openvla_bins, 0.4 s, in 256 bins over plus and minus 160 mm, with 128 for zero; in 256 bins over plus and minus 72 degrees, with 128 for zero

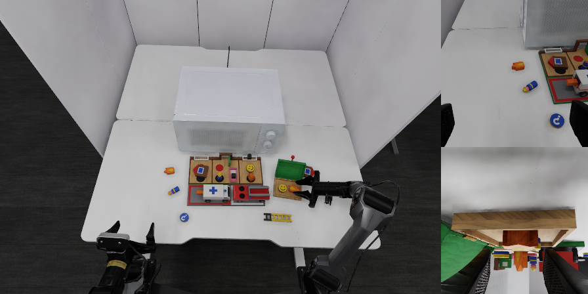R 333 177 1115, -77 7 63, -33 80 -50, 45. L -263 244 796, 4 -52 85, 100 6 -1, 100. Camera 1073, 2 -52 -85

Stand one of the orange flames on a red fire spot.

126 129 131 128 128 128 118 128 128 128 128 128 128 255
